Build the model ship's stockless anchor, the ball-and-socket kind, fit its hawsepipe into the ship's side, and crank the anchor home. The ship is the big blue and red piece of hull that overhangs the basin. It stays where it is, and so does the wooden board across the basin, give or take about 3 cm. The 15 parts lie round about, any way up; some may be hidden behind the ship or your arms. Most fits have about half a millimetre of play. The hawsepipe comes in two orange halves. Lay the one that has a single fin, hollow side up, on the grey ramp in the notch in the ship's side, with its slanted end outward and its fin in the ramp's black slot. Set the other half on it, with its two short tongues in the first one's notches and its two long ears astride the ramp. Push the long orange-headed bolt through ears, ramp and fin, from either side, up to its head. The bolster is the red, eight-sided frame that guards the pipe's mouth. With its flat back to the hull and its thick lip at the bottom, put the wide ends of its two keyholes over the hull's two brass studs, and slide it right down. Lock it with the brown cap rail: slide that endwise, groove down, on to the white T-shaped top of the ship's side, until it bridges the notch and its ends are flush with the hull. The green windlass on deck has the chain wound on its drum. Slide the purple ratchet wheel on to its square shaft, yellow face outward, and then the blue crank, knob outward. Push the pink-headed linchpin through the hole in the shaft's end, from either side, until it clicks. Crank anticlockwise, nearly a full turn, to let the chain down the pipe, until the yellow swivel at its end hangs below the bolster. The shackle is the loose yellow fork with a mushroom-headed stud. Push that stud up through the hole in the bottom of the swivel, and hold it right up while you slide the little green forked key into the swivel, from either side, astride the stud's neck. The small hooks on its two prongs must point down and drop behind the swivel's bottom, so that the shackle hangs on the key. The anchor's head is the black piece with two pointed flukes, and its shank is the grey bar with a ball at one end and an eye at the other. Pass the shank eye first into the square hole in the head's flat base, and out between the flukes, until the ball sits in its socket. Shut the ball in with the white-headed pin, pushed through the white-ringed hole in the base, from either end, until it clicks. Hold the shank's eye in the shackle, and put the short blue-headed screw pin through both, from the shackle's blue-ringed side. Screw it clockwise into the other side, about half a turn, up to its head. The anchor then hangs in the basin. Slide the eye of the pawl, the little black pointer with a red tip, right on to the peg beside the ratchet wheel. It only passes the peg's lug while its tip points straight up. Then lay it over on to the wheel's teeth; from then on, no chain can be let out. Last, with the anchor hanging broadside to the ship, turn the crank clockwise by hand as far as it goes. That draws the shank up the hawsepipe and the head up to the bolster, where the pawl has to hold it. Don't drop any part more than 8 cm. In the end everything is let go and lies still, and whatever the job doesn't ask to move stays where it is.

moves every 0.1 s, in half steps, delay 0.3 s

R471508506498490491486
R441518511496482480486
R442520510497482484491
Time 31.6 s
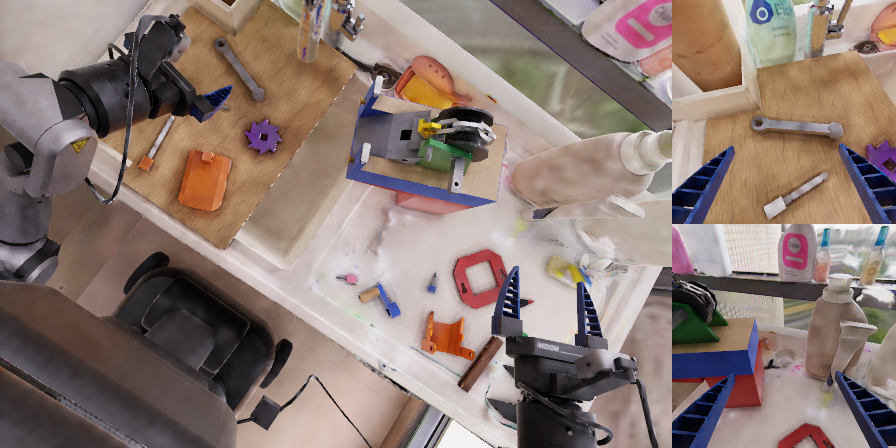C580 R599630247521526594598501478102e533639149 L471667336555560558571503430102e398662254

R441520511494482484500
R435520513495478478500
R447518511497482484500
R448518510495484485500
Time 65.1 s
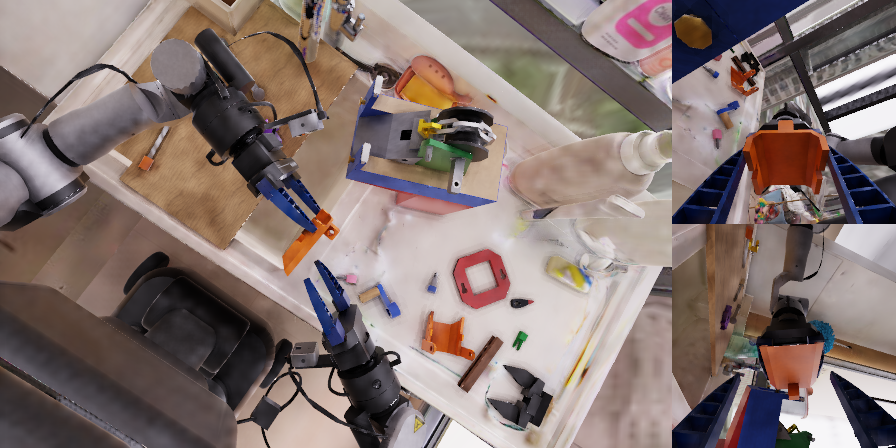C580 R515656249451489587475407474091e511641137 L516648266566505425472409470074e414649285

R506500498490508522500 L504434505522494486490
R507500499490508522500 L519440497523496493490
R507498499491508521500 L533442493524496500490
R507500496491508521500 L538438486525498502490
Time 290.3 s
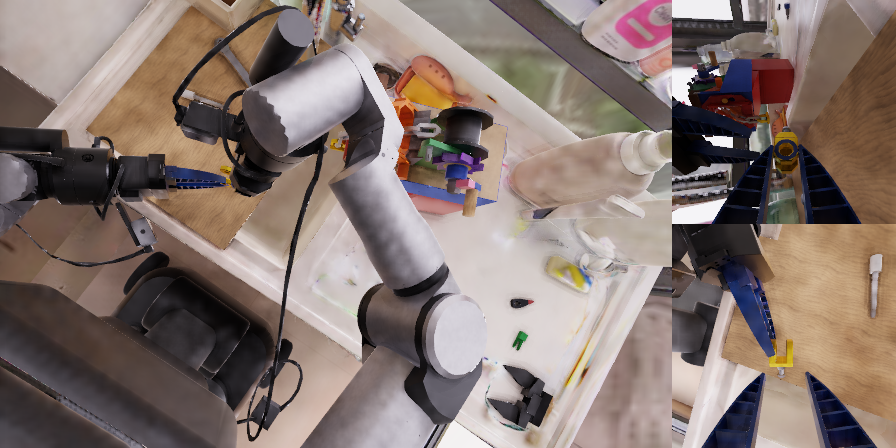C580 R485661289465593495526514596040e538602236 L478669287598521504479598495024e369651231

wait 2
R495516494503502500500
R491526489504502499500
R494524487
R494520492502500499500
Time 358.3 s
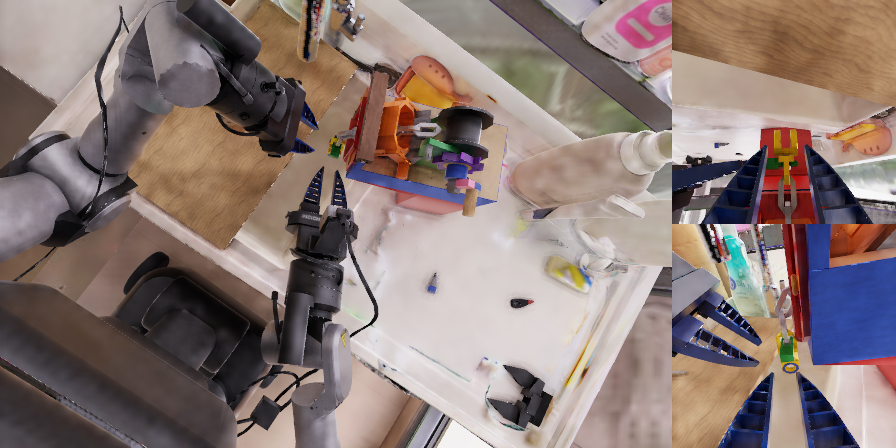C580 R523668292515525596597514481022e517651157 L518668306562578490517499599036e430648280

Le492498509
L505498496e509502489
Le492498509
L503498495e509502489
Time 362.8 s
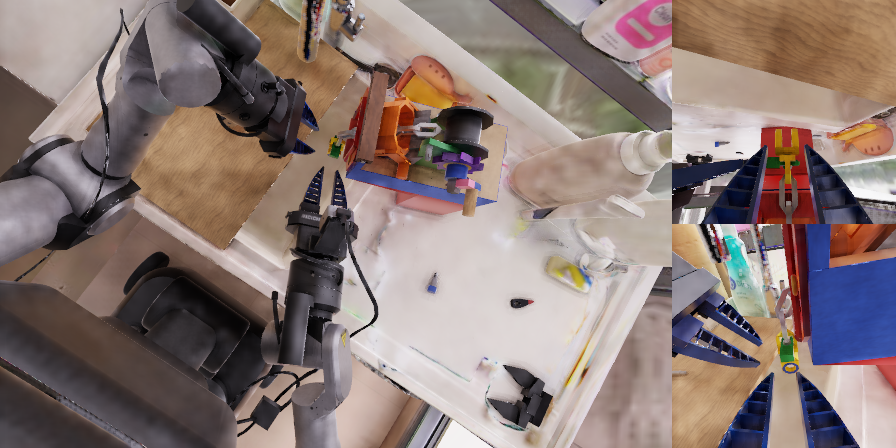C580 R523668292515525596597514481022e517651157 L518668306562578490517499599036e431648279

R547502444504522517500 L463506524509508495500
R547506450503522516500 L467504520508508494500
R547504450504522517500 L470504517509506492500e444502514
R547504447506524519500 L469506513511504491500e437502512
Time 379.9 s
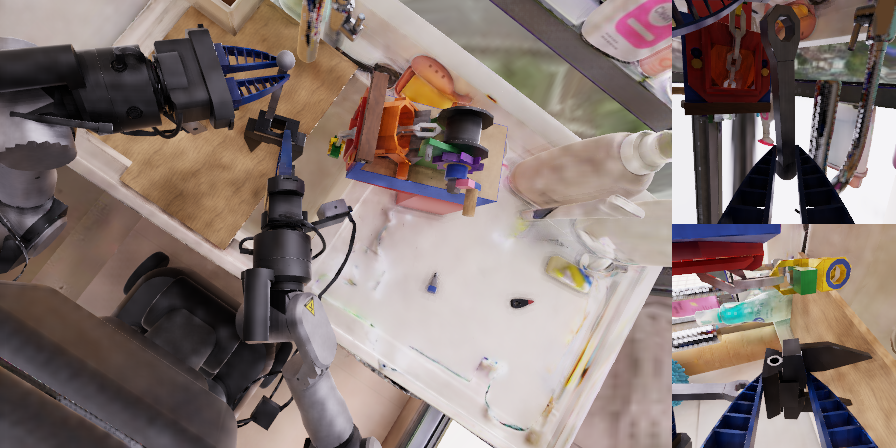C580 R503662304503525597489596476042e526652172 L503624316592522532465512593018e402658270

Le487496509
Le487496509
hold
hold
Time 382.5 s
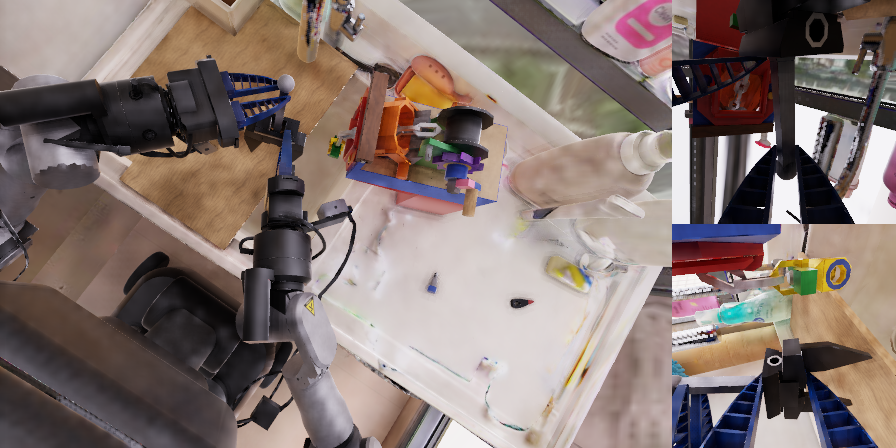C580 R503662304503525597489596476042e526652172 L504635313593518531465519592018e390658263

L494544490
L495542491
L497534490
L498520494
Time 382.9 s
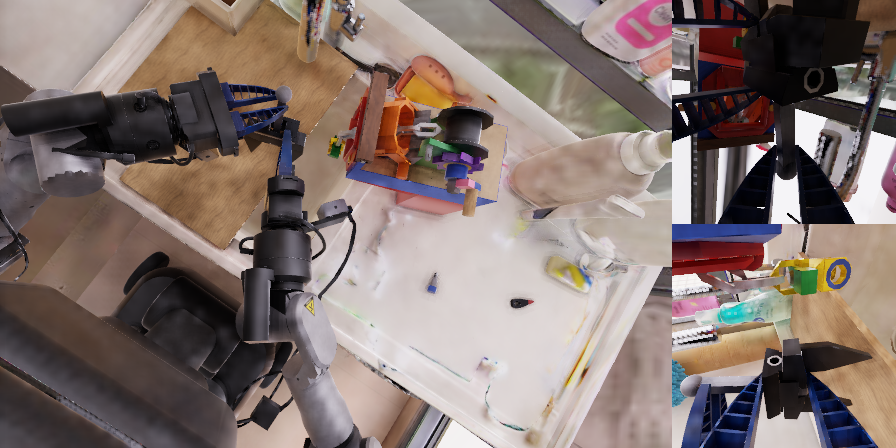C580 R503662304503525597489596476042e526652172 L503641312593518532465518592018e387659259

L499516496
L497516497
L498516494
L499514496
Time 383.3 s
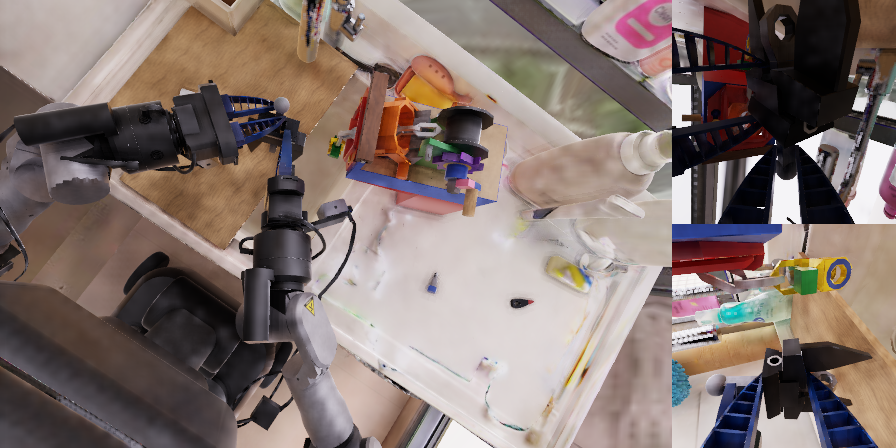C580 R503662304503525597489596476042e526652172 L502647310593518532465519592018e385659256

L499514496
L497514497
L497514497
L499510498
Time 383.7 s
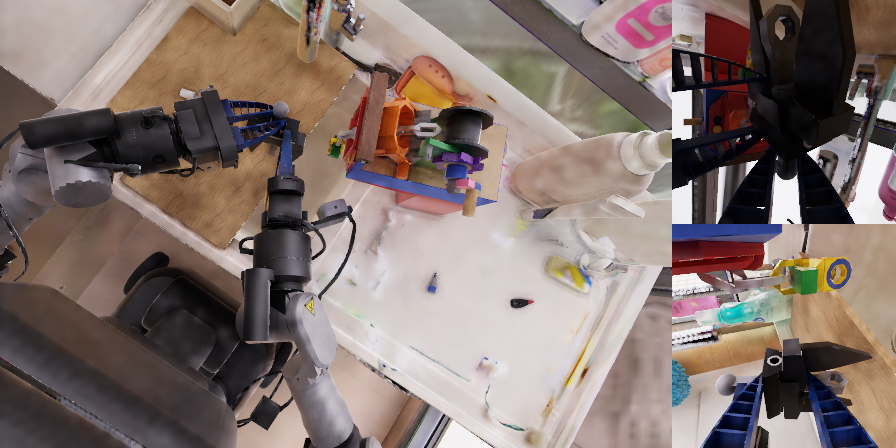C580 R503662304503525597489596476042e526652172 L502650309593518532465519592018e384658254

L499504498
hold
hold
hold
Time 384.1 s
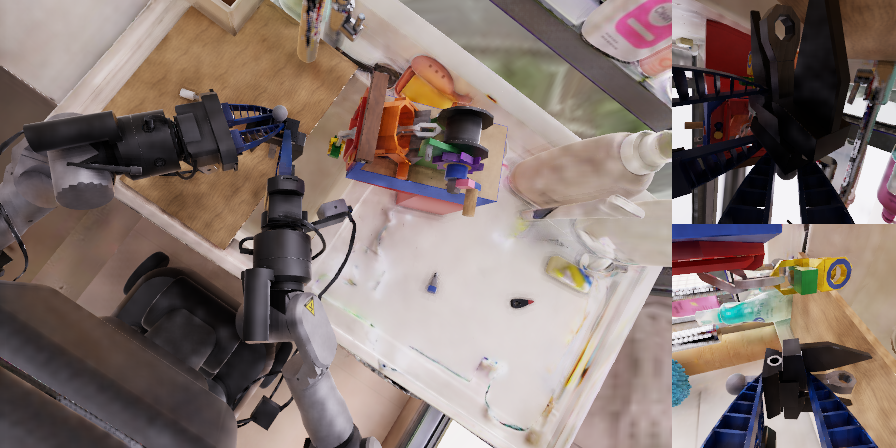C580 R503662304503525597489596476042e526652172 L502652309593518532465519592018e383658254

L500500500500500500514
L500500500500500500511
L500500500500500500508
hold
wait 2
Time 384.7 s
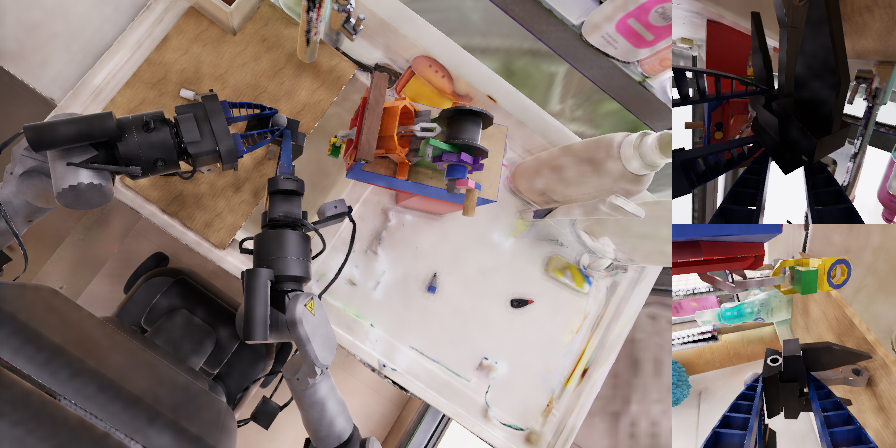C580 R503662304503525597489596476042e526652172 L502652309593519532465519592028e383658254

L477492491
L456484485
L465490490
R500484500 L476486494
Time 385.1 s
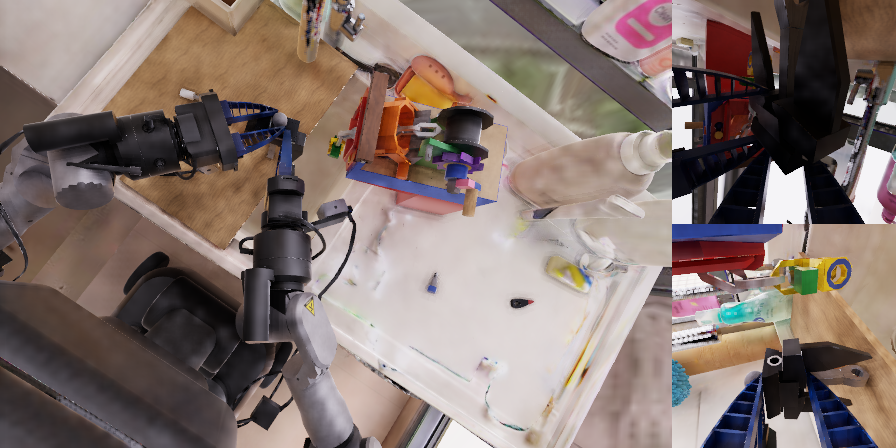C580 R503662304503525597489596476042e526652172 L501652309593518531465519592028e382658253

R500468500 L476478494
R500458500 L472474492
R500458500 L472476492
R500458500 L474476491
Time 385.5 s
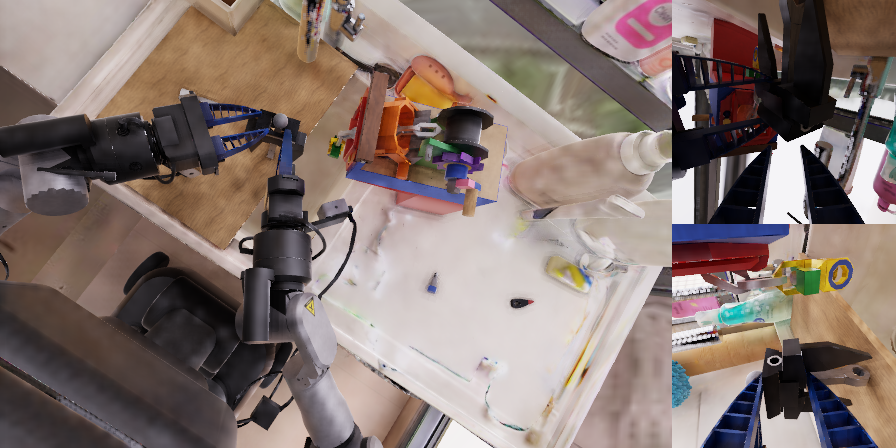C580 R503660304503525597489596475042e527652173 L495648306593518531465519592028e376655251

R500458500 L472476492
R500474500 L482486494
R500490500e494502500 L493498498
Re492504497
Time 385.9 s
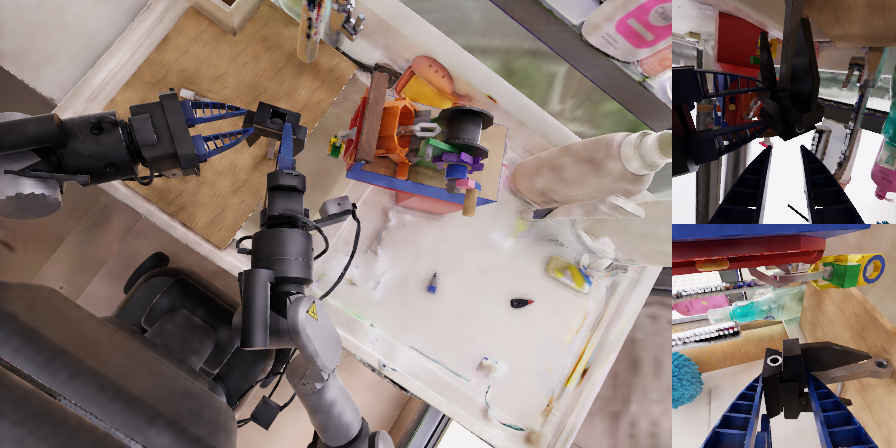C580 R503652304503525597489596475042e529651175 L489643305593518531465519592028e371653250

hold
hold
hold
hold
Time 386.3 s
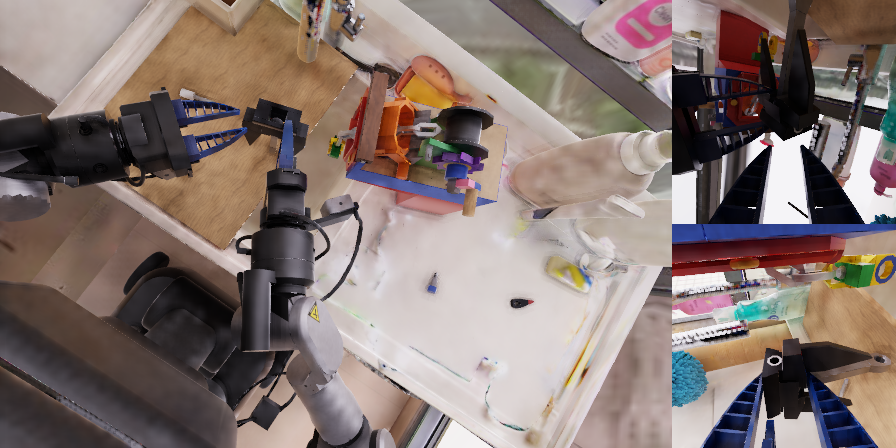C580 R503650304503525597490596476042e530651176 L488642304593518532465519592028e370652250

hold
hold
hold
hold
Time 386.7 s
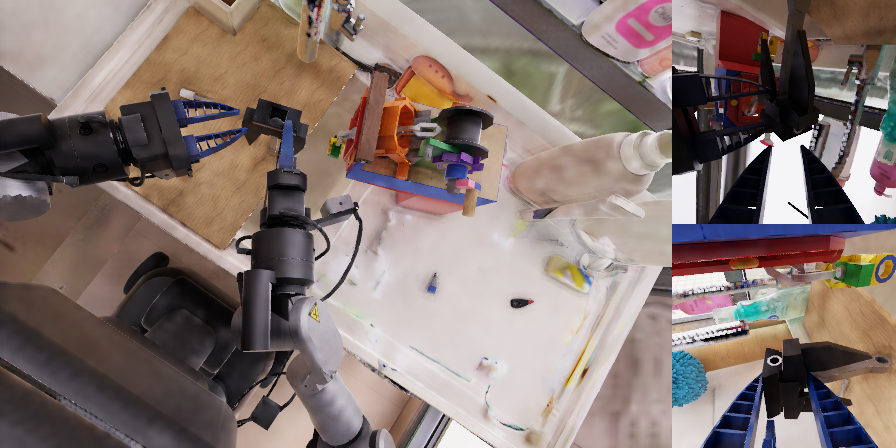C580 R503650304503525597489596476042e530651176 L488642304593518532465519592028e369651250

hold
L478516514510502505500
L455532525519502510500
L448538528519500510500
R498486501490502501490 L454542529520500514500
R495472504479506503490 L453548535523498520500
R495464507489504499490 L470530523516498513500
R494466502489498499490 L483528520514496514500
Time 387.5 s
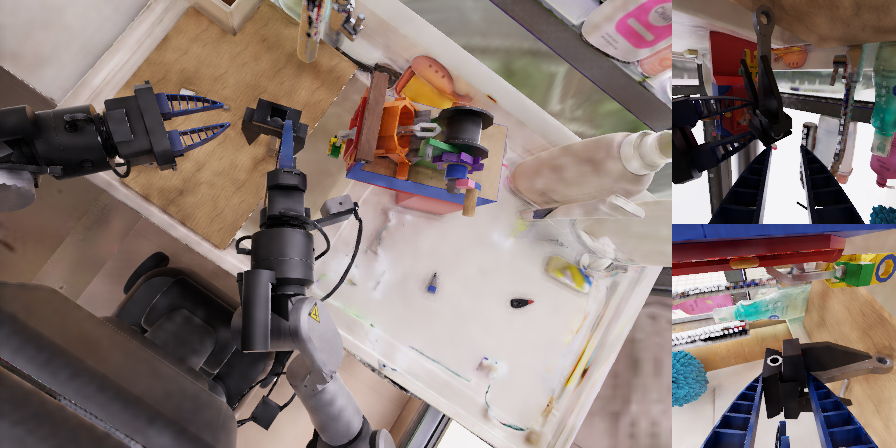C580 R503650304503525597489596476042e529651176 L481646307593519532466508594028e360645252

R502482493476498502490 L485536526518496521500
R508472491477494501490 L489538528519496526500
R510474487479492500490 L496532527519494526500
R520488477480488498490 L504528520518496527500
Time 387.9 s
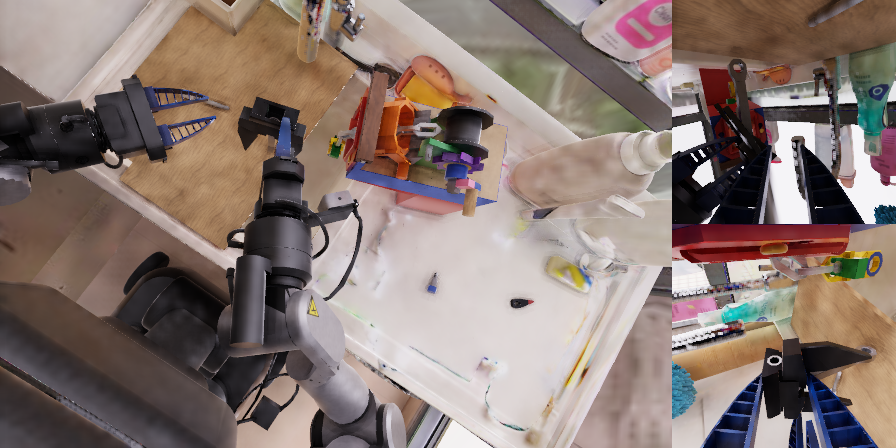C580 R502647303504539592487592462042e532649187 L475654313590525536465491593028e355640253

R521494472486482499490 L509524516516498528500
R528500465490478498490 L510520512513498528500
R528500465495476497490 L511518509513500528500
R530502464499478496490e531476434 L510516505512502529500
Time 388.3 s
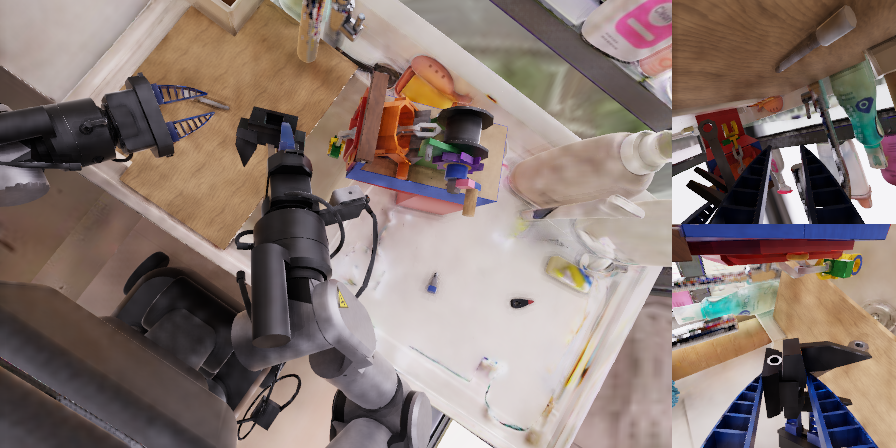C580 R502644298495555583490583445042e540642195 L473664318580540544466469589028e361645253

R528506465503478495490e521480429 L507514505510504531500
R524512466506480495490 L505512503509506529500
R524516469508480494490 L503512503510506531500e535508541
R519528470511480491490 L497512503509508532500e532504544
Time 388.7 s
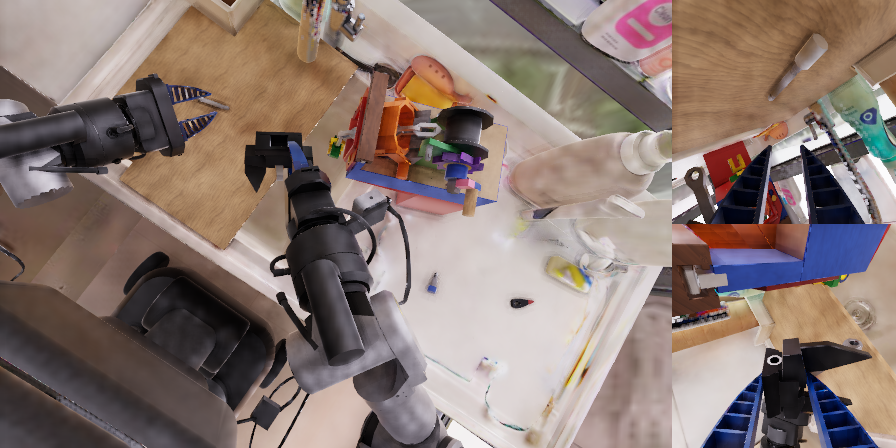C580 R505644291480557580504582442042e548636184 L473669320569554548475455586028e368650258

R519538473514484488490 L497510500506510529500
R514550473511486488490 L487510503505512530500
R510554475509488489490 L481512506503512531500
R510558478509490489490 L472510511503514531500
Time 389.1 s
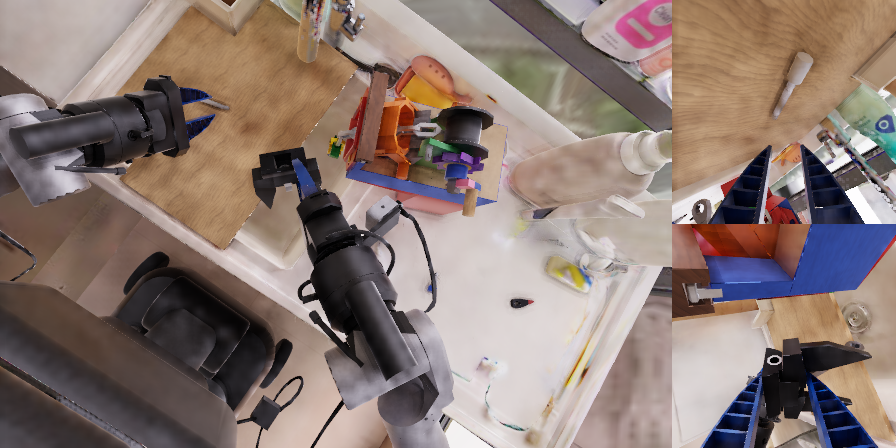C580 R507646285470551580519586452042e550632169 L472673321557566549491446584028e374650267

R509556479508490491490 L469510513502514527500
R505540485503494495490 L479506513501508517500
R505528490500498497490 L482504513498506510500
R503522495503498497490 L479504513498508507500
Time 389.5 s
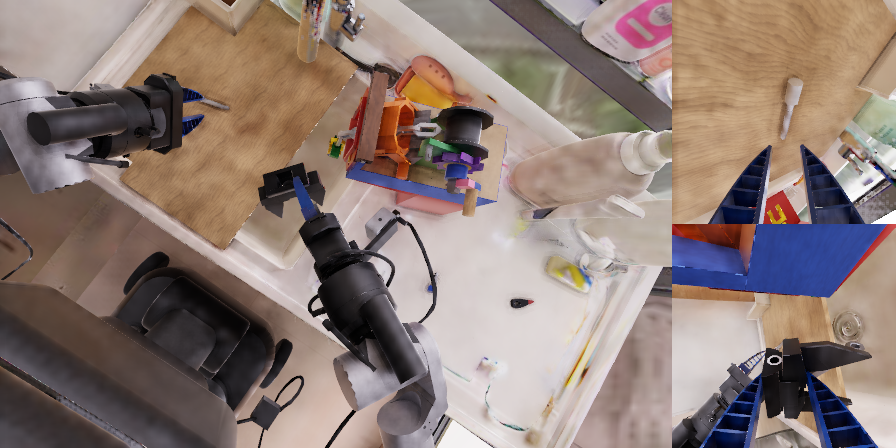C580 R509655281466546582531588464042e547631159 L467676321546577545511445583028e376647277

R503522495 L477502517501506507500
R502520493499498498490 L481504511498504507500
R503516495500498497490 L487502509498504504500
R505514496 L491500511498502504500
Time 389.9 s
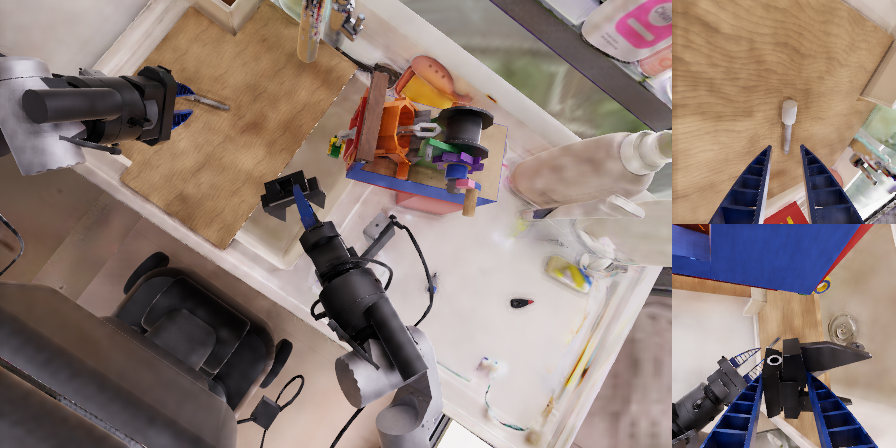C580 R509660279465544583535588467042e546630156 L462677324541581542520447582028e374643280

R502514496500500500490 L491500508498502504500
R502512496502498499490 L489500509500504503500
R502512496 L489500509500504503500
R505512496 L492502506
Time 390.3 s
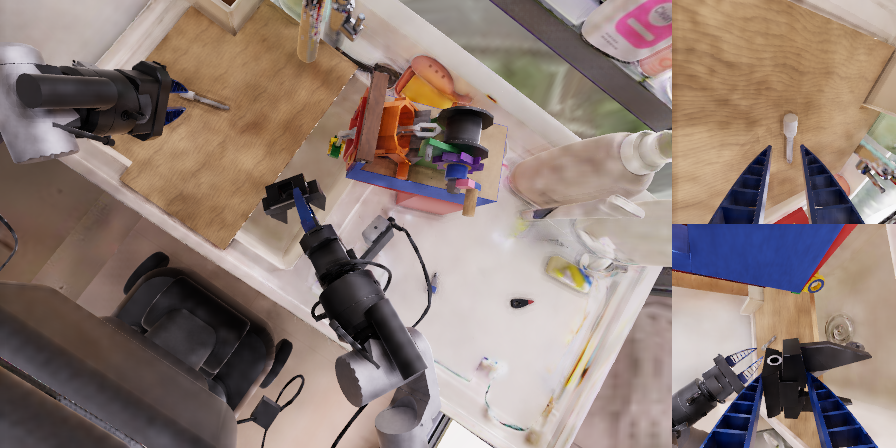C580 R509662279465544583537588469042e546630155 L459678325539583539524449583028e372641282

R503508497 L498500504
R502506499
R502504499
R500504497
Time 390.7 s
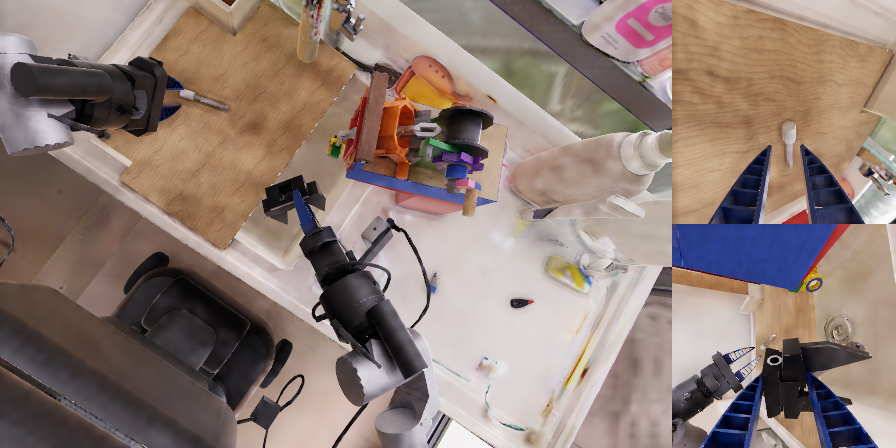C580 R509663278465543583538588470042e546630154 L457679326538584538527450582028e371640282

R500504497
R502504499
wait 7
L502508506
L506514510
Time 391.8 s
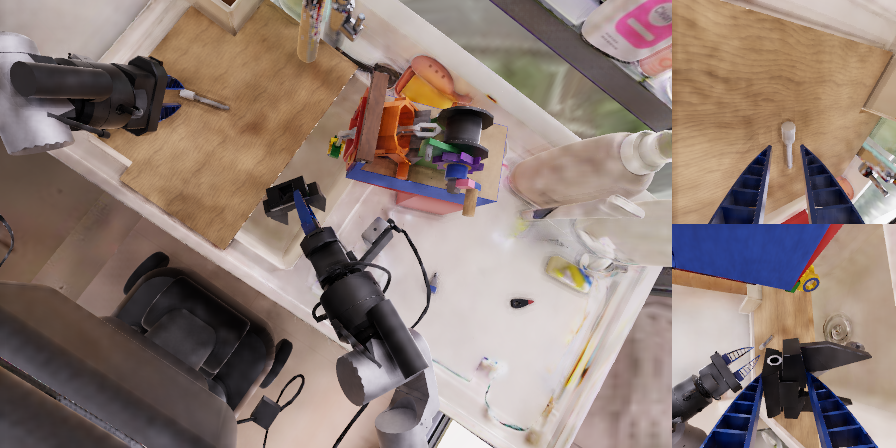C580 R510664278465544583538588470042e546629154 L457679326539584538527450582028e371640282

L508516512
L507510505
L504508505
L505510503
L504512505
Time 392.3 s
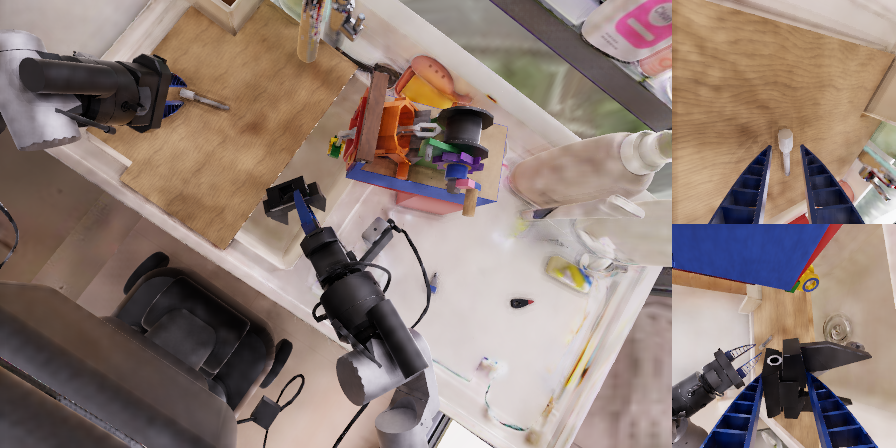C580 R510664278465544583538588470042e546629154 L458681328538584539527450582028e372640283

L504512502
L503510503500498500490
L501510502500498500490
L503506500500500500477
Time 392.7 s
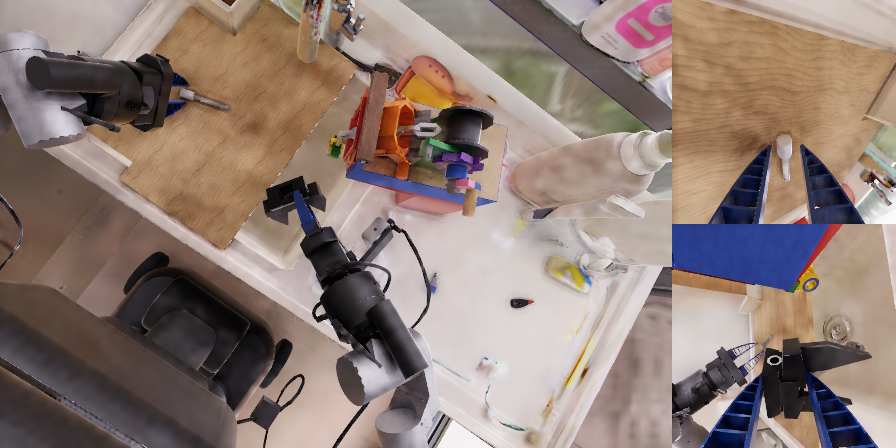C580 R510664278465544583538588470042e546629154 L459683330538584539527450582028e372641282

L502504499500500500482
L502502499498500501488
L500502497497500500488
L502502496499500498488
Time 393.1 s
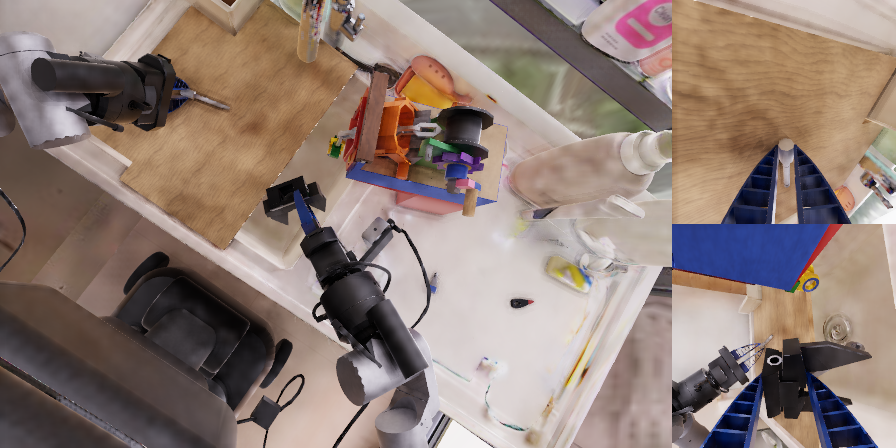C580 R510664278465544583538588470042e546629154 L459684330538584539526450582014e372641282

hold
hold
hold
hold
